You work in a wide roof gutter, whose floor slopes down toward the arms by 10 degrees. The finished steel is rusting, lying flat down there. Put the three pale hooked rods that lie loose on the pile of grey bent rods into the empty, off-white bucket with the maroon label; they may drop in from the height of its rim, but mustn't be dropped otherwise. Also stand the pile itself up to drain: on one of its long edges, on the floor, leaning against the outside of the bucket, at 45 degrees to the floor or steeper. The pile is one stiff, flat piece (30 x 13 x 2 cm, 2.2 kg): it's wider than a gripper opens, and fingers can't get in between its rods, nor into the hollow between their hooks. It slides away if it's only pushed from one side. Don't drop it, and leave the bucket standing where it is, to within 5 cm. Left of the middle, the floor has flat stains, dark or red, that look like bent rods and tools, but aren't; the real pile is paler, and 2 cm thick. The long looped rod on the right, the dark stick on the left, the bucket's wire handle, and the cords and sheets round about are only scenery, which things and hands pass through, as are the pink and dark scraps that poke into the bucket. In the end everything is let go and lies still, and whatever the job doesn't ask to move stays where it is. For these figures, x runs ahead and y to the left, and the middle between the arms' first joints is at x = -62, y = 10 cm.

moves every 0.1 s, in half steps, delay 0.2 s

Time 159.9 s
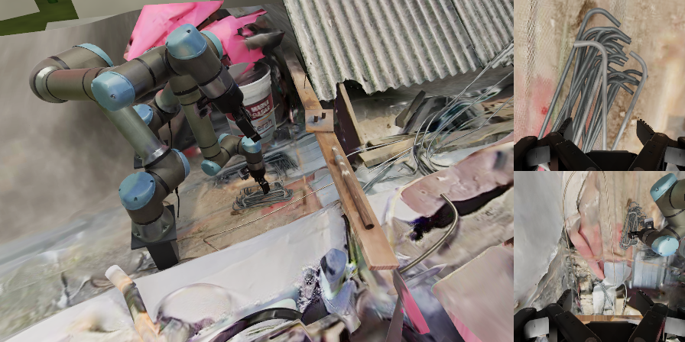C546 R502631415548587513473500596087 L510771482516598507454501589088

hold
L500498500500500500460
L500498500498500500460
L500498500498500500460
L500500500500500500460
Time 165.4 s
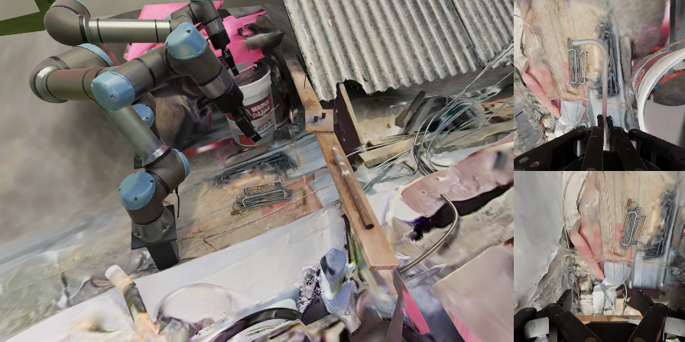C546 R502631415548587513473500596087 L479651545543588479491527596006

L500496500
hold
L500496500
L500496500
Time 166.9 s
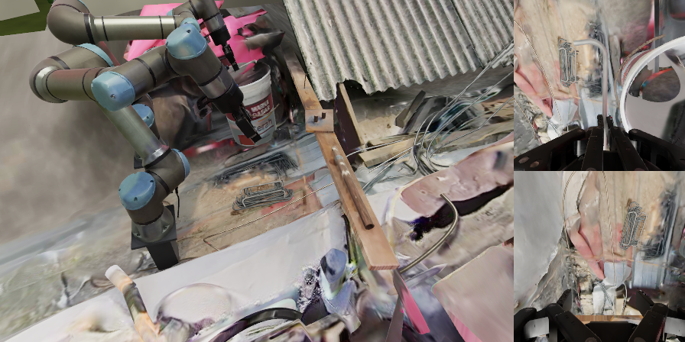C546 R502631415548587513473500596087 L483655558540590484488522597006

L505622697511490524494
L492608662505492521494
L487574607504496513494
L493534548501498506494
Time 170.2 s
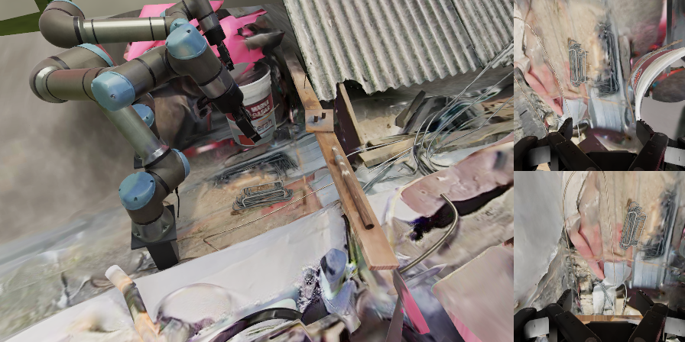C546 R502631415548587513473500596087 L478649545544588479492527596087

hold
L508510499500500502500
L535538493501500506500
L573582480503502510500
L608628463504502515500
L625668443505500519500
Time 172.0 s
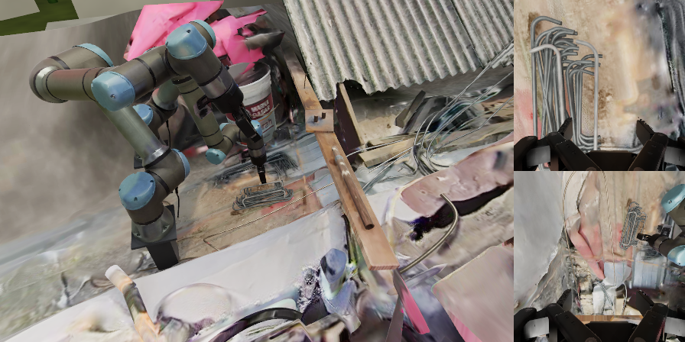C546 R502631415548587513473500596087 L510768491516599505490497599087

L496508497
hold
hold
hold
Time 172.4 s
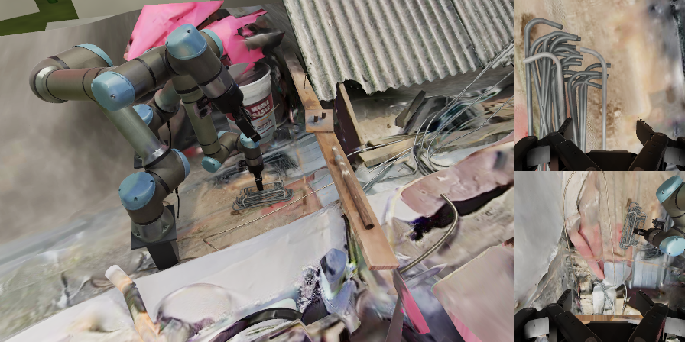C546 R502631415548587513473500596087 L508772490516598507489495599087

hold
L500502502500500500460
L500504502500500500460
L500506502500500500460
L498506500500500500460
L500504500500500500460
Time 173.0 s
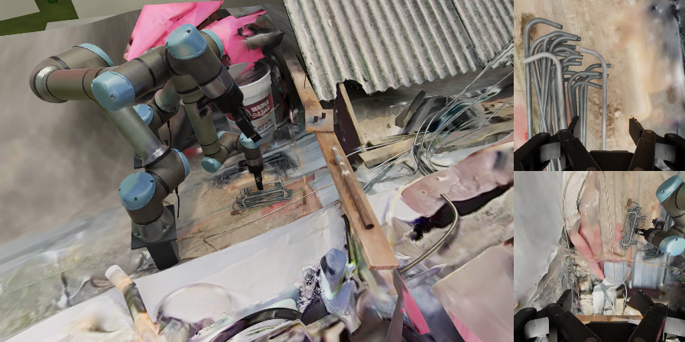C546 R502631415548587513473500596087 L508773490516598507489495599063

L500502500500500500460
L500500500500500500466
L500500500500500500483
L500500500500500500492
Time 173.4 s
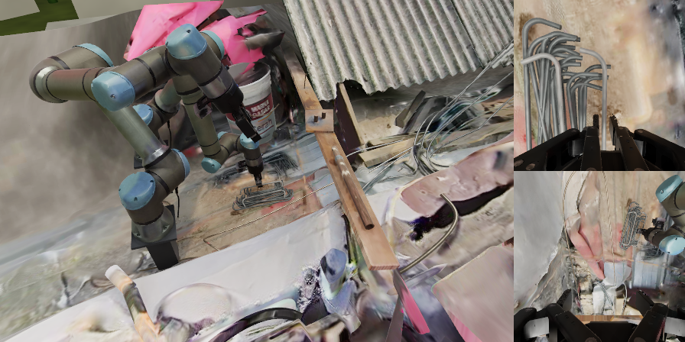C546 R502631415548587513473500596087 L508773490516598507489495599008

L500500500500500500494
L500500500500500500494
L504492503498500500494
L514470512
L527434526492498499494
L539394542488498498494
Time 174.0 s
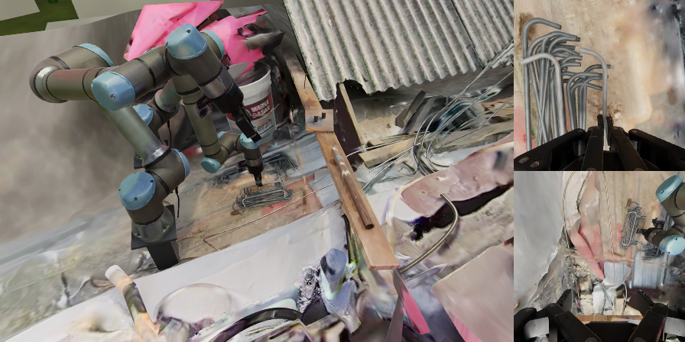C546 R502631415548587513473500596087 L508773490516598506489495599006

L540358558484498496494
L538328576485498494494
L525302594483498492494
L509282608483498490494
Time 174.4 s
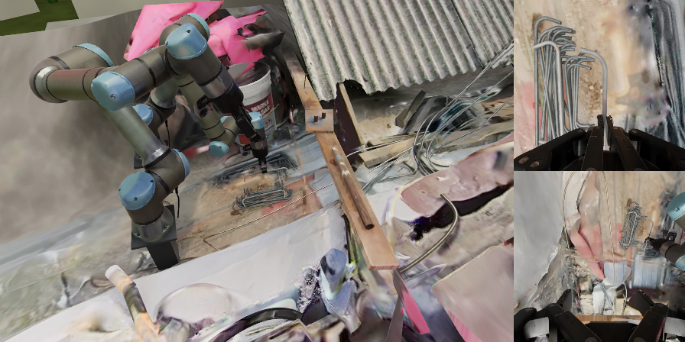C546 R502631415548587513473500596087 L514753499517599499488503599006

L484266617482500487494
L457260619484500486494
L429260617484500482494
L406270606489498480494
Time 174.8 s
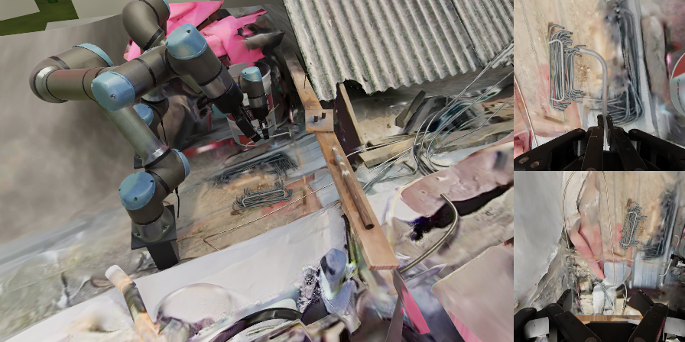C546 R502631415548587513473500596087 L514713519523597489488514598006

L390288592489498480494
L381312572493500481494
L382340552494500483494
L394370536496500483494
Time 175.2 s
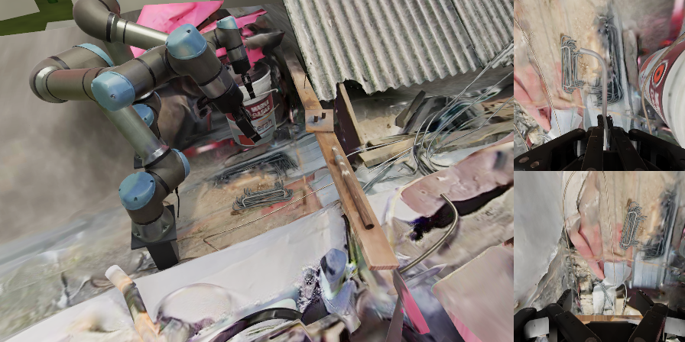C546 R502631415548587513473500596087 L497673538534592482489523597006

L416406521498500488495
L448444511499500492494
L477474503
L494492501
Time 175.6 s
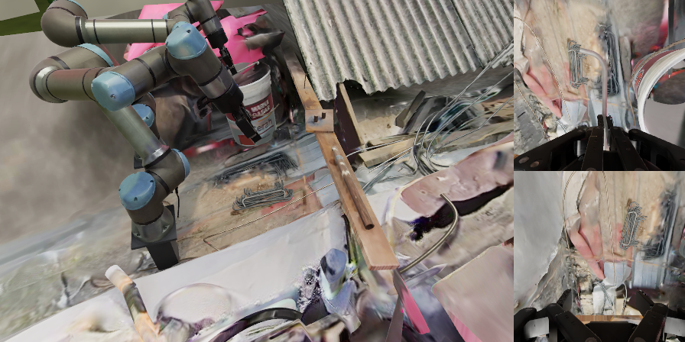C546 R502631415548587513473500596087 L479651544543588480491526596006

hold
hold
hold
hold
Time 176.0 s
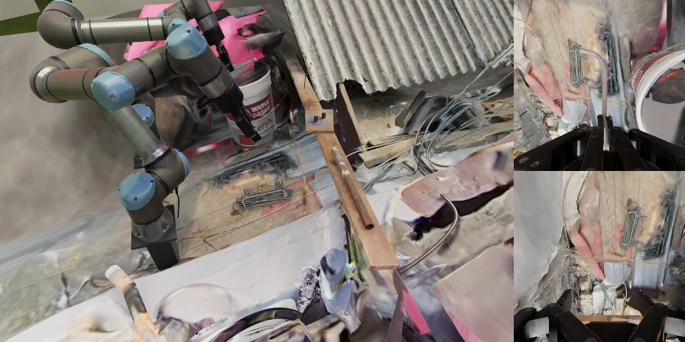C546 R502631415548587513473500596087 L477649544543588480492526596006

L509510523502498502494
L527538584509494509494
L546580666516488516494
L541620730519486523494
L517644753516486527494
L492640729513488526494
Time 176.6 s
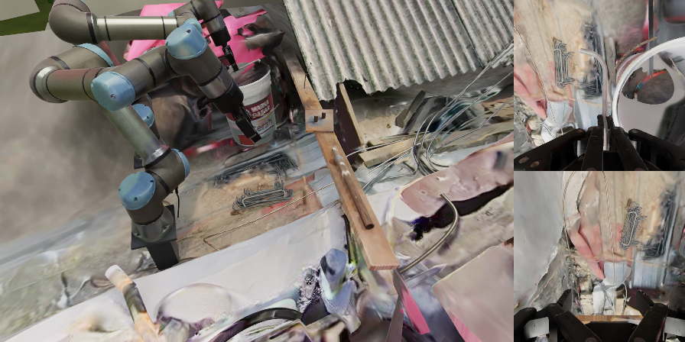C546 R502631415548587513473500596087 L483661569537592489484518597006

L482604659507492519495
L488550573505496509494
L498512518
hold
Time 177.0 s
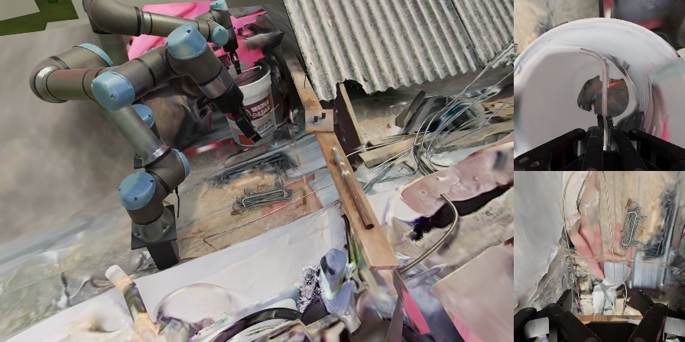C546 R502631415548587513473500596087 L481681600525597496477510597006

hold
hold
L500498500500500500540
L500496500500500500540
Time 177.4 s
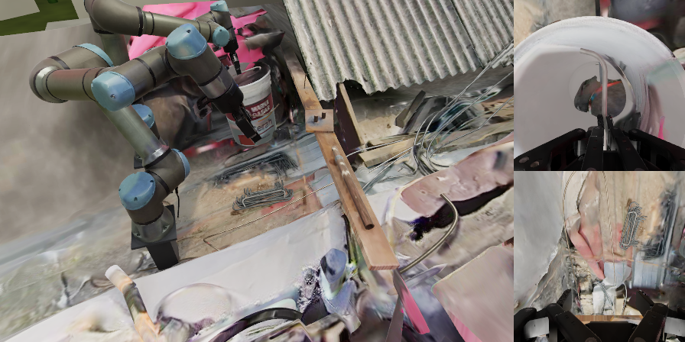C546 R502631415548587513473500596087 L481681601525597497477509597006

L500496500500500500540
L500496502500500500540
L500498502500500500540
L500498500500500500540
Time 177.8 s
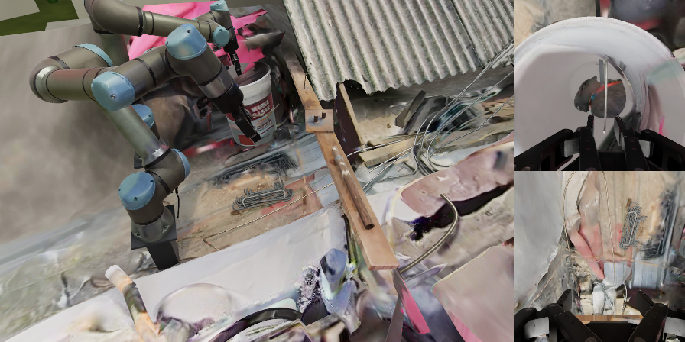C546 R502631415548587513473500596087 L481681601525597497476509597044

L500500500500500500531
L500500500500500500518
L500500500500500500505
hold
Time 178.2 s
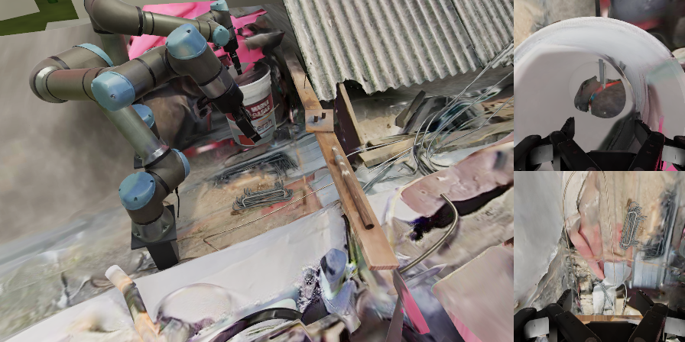C546 R502631415548587513473500596087 L481681601525597497476509597085

hold
L506482475498502498500
L515438407495504489500
L519386321491510479500
L503358260486512472500
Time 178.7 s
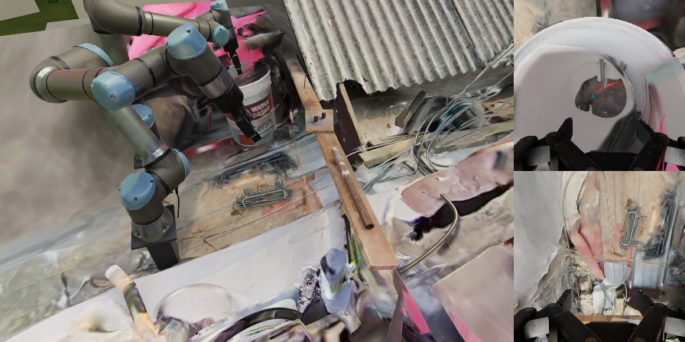C546 R502631415548587513473500596087 L482679598526597496477510597088

L477362248482514473500
L456390282481514477500
L458432355486512486500
L477472434493506493500
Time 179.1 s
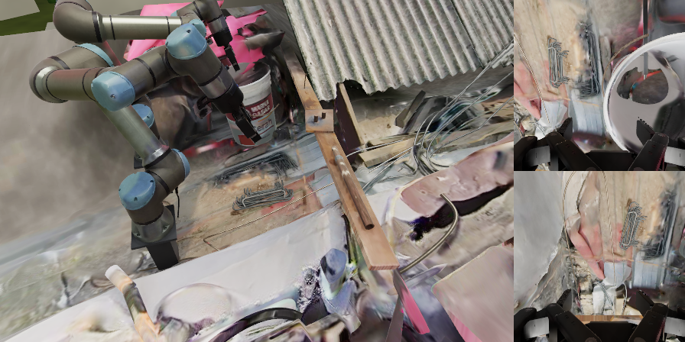C546 R502631415548587513473500596087 L481655558540590485487522597088

L494496483
hold
hold
hold
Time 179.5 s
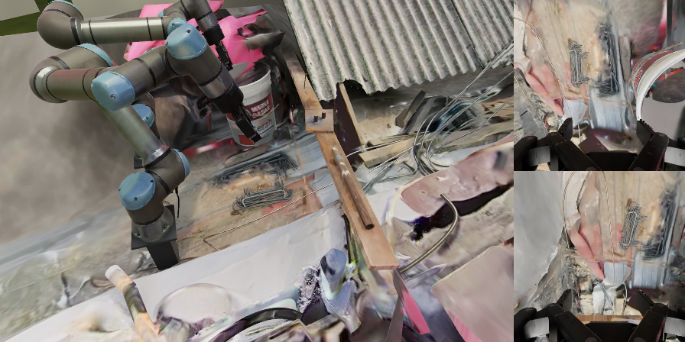C546 R502631415548587513473500596087 L477649544544588480492526596088

hold
L508508499500500502500
L531528492499500506500
L563562483501498510500
L595594467502498512500
L614630447504498517500
L626660425503498521500
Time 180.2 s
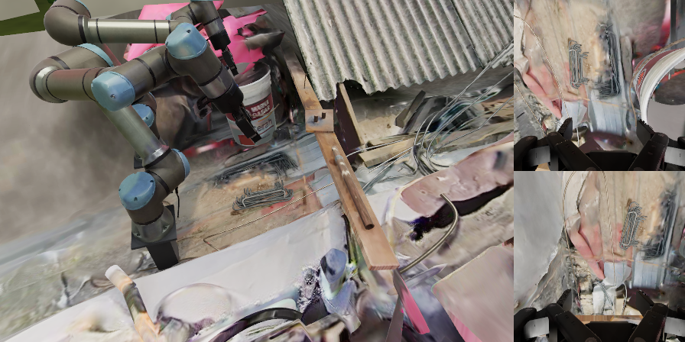C546 R502631415548587513473500596087 L485656542540589480490526596088

L625688402505496521500
L616710381509496521500
L596728364513498520500
L571736354516498518500
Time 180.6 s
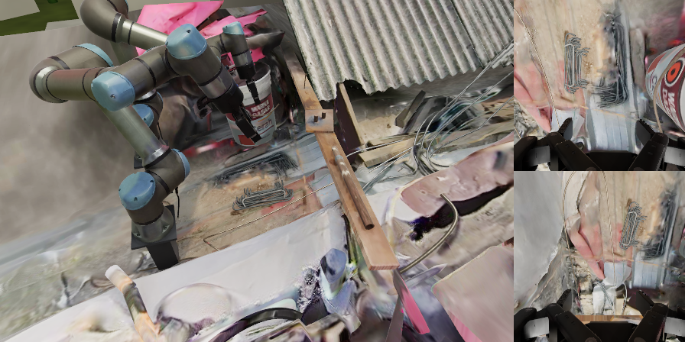C546 R502631415548587513473500596087 L507685528530594483486522597088

L541738352516496514500
L514730357516496512500
L490716369517498508500
L471694387517498506500
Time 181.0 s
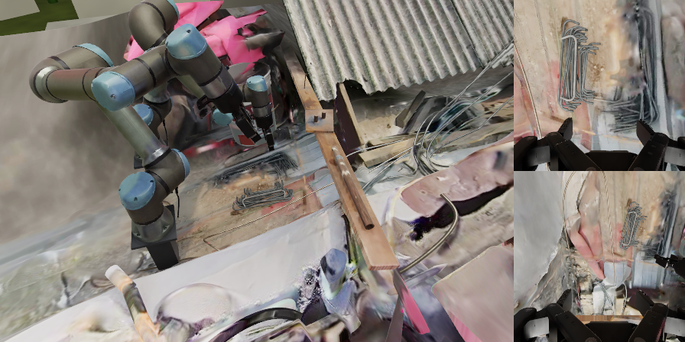C546 R502631415548587513473500596087 L519733498519598494481509598088

L460668408516498504500
L458636427512498502500
L464600451510500501500
L476562472506500501500
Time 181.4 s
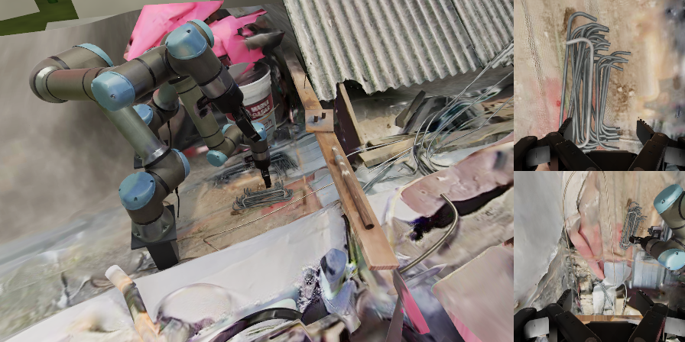C546 R502631415548587513473500596087 L515762481516599503480500598088

L489528490
L498508498
hold
hold
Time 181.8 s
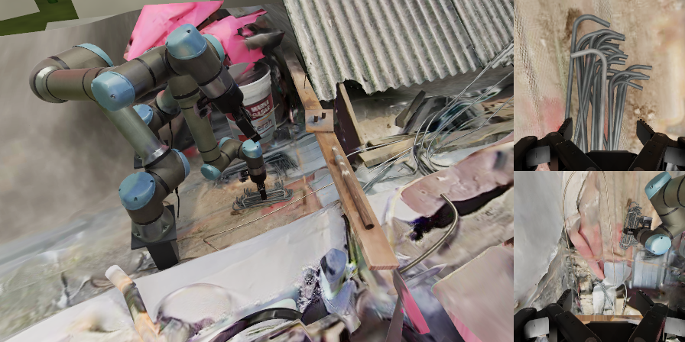C546 R502631415548587513473500596087 L511773476516599506480497598088

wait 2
L500502498500502500460
L500502498500504500460
L503504496500506500460
L503504496500504500460
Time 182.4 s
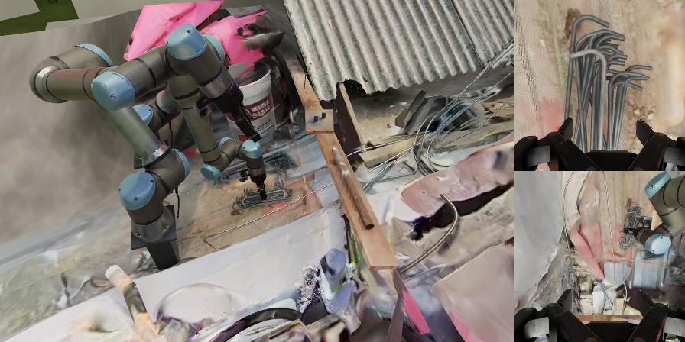C546 R502631415548587513473500596087 L511773476516599506481497598079

L503504494502504500460
L503502496502504500460
L502502498500502500466
L500500500500500500482
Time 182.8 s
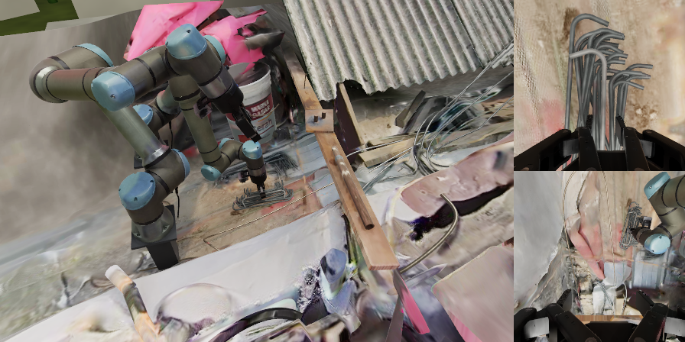C546 R502631415548587513473500596087 L511774475516599506483496599026

L500500500500500500492
L500500500500500500494
L500500500500500500494
L500500500500500500495
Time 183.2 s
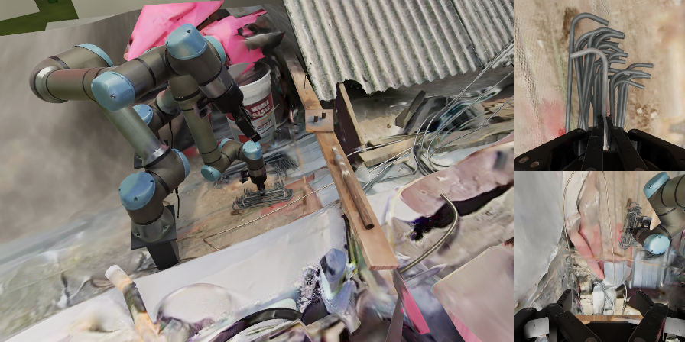C546 R502631415548587513473500596087 L511774475516598507484496599006

L503492505
L514468516496500499495
L528430534492500499495
L541388554488500498495
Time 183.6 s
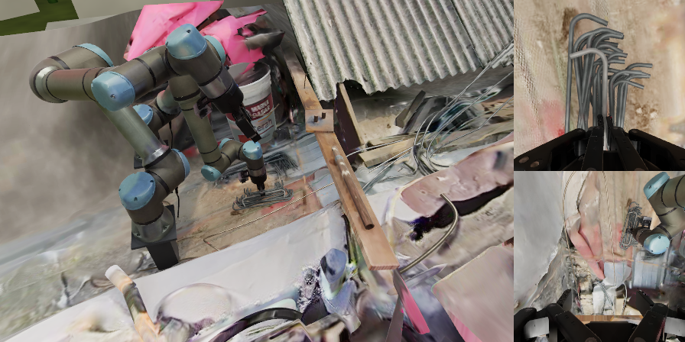C546 R502631415548587513473500596087 L511772476516599507484496599006

L544352575486500498495
L541322599484500496495
L528296619483500494495
L509276637481500489495
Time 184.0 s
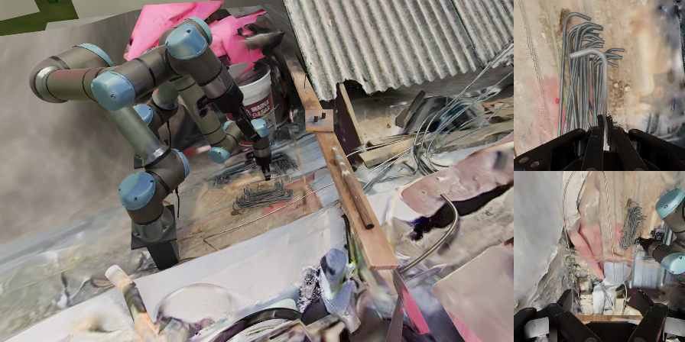C546 R502631415548587513473500596087 L518752487516599500484503599006

L484264647482500487495
L453260651484502484495
L423262645486502482495
L399272633489502478495
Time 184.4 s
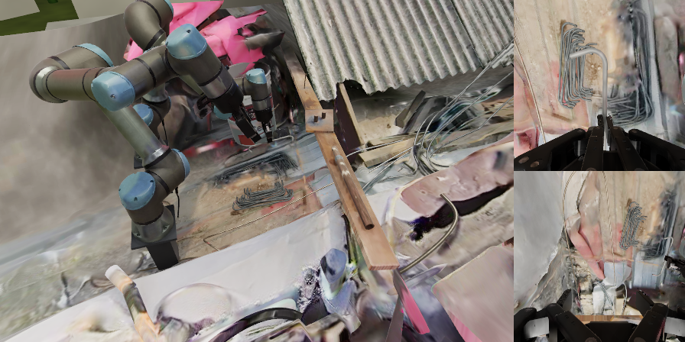C546 R502631415548587513473500596087 L518712512522597488485515598006

L383290615491500479495
L374316593493500479495
L377344570495500481495
L388376549498502484495
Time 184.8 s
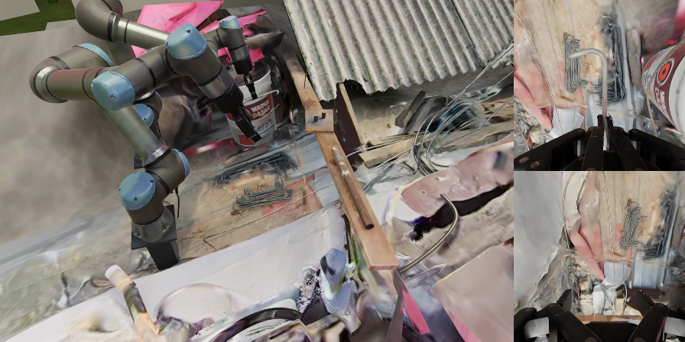C546 R502631415548587513473500596087 L496668537535592481488524596006

L413408532500502486495
L445444517499500490495
L477474507
L496492501
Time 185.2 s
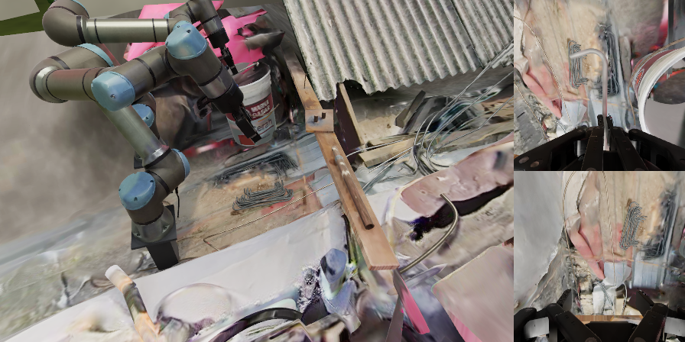C546 R502631415548587513473500596087 L480651544542588480491526596006

hold
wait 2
L509508523504500503495
L528538587509494511495
L543582670515488520495
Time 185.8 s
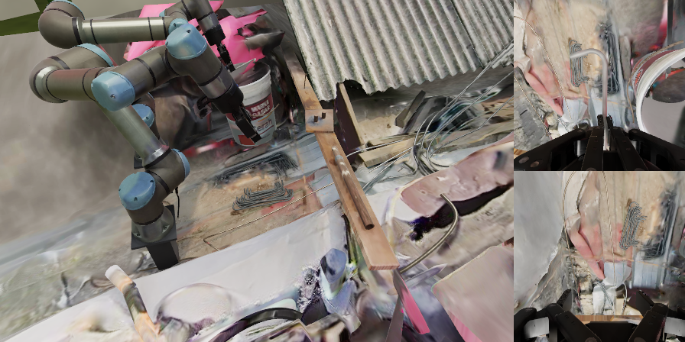C546 R502631415548587513473500596087 L478649545544588480491527596006

L538622735518484529495
L514644758518486533495
L489642735512490530495
L479606663507494521495
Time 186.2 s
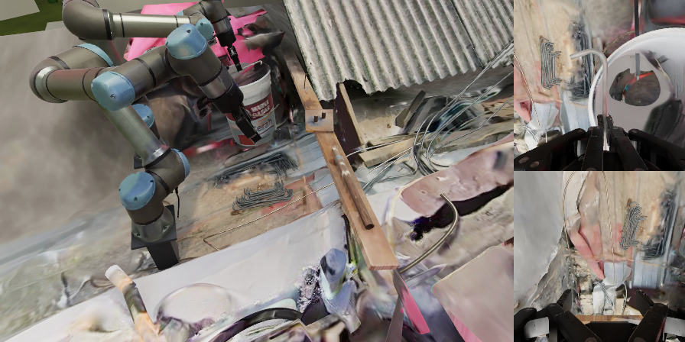C546 R502631415548587513473500596087 L484664576533594491482516597006

L486552575503498508495
L498512518
hold
hold
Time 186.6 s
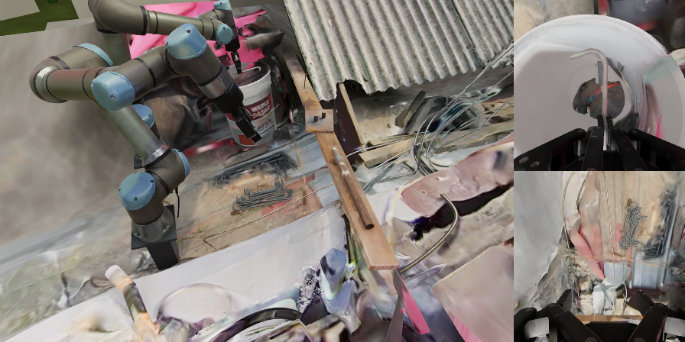C546 R502631415548587513473500596087 L482681603521598496477509597006

hold
L498498500500500500540
L498496500500500500540
L498496500500500500540
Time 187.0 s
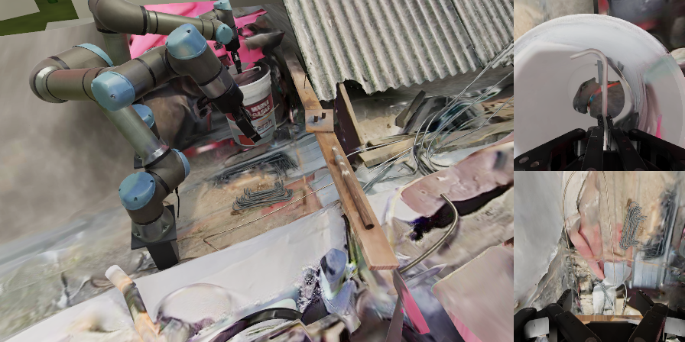C546 R502631415548587513473500596087 L482681603522598496477509597006

L500498500500500500540
L500498500500500500540
L500498500500500500540
L500500500500500500531
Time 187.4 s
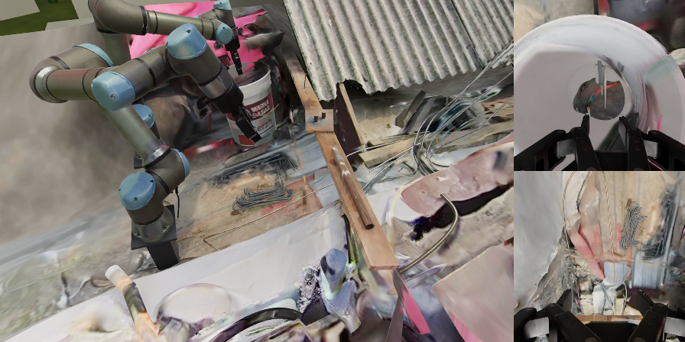C546 R502631415548587513473500596087 L482681603521598496477509597050

L500500500500500500518
L500500500500500500505
hold
hold
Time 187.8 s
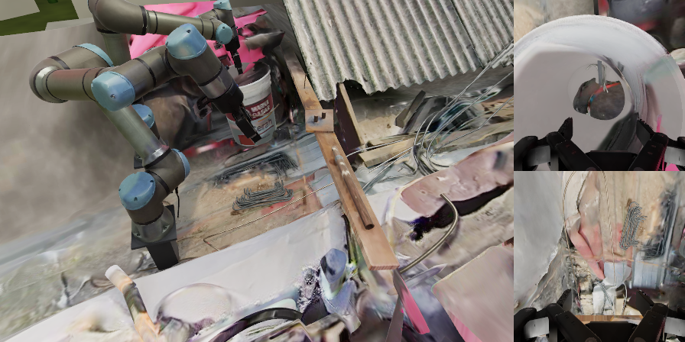C546 R502631415548587513473500596087 L482681603521598496477509597087

L504492486503500496500
L511472451506504487500
L516448399510508475500
L512430354513512461500
L502424327513516453500
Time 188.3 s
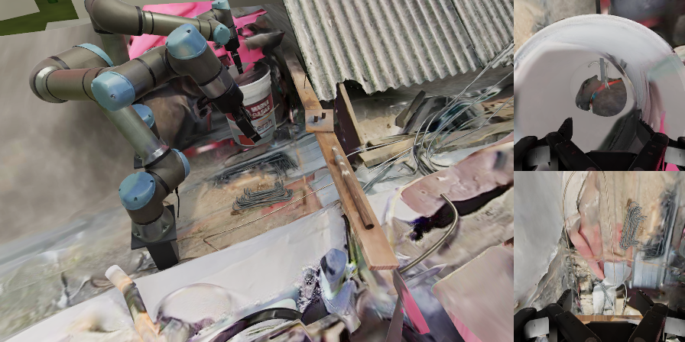C546 R502631415548587513473500596087 L484676595529596498480508598088

L485428316509518447500
L468442322503520448500
L457458343501518452500
L458472379499516462500
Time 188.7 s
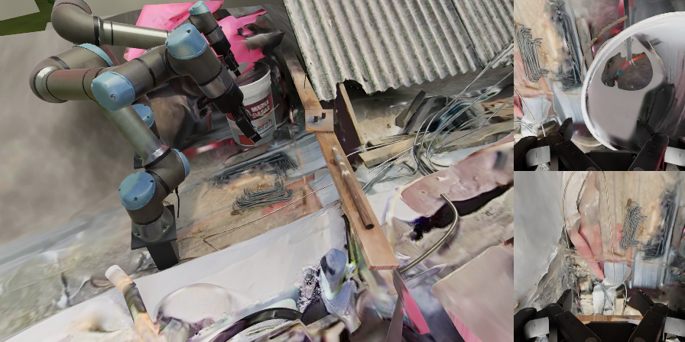C546 R502631415548587513473500596087 L483664567554584500491506599088

L470486425499510476500
L486496468499504490500
L497502492
hold
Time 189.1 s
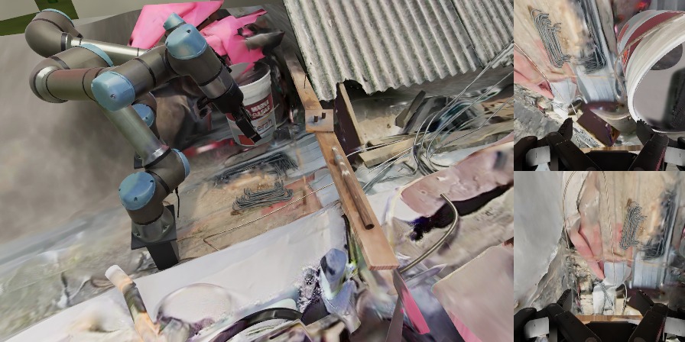C546 R502631415548587513473500596087 L476659546571570495501507600088

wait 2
R501506504502498502500
R507524519509492505500
R515552540520486513500
R517578565534478519500
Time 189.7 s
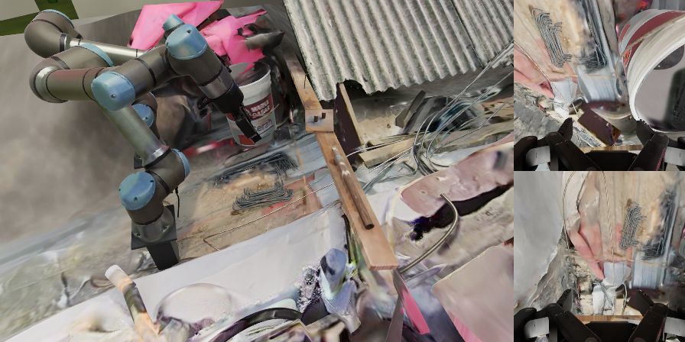C546 R502632416547587515473499596087 L476659546571570495501507600088

R516596587545474524500
R514604605555470526500
R509606620565472529500
R504600630572474532500
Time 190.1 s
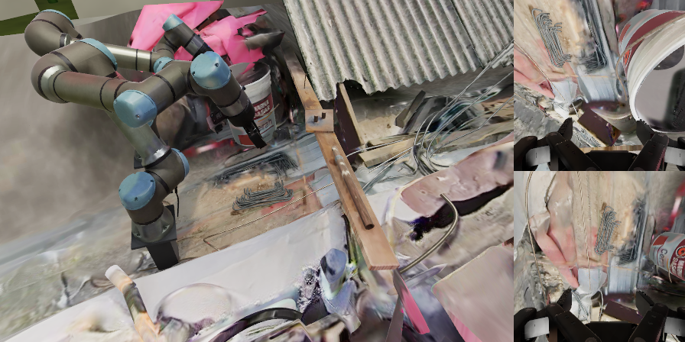C546 R505646428533586540461474588087 L476659546571570495501507600088

R501590635580482533500
R502578632584490536500
R507568624584502538500
R515566611581512542500
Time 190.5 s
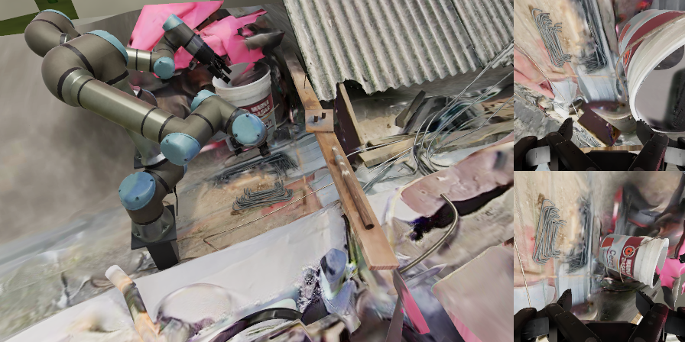C546 R506664452509561579460430559087 L476659546571570495501507600088

R523570594575524543500
R532582577566534548500
R534600561553542552500
R530622549541546554500
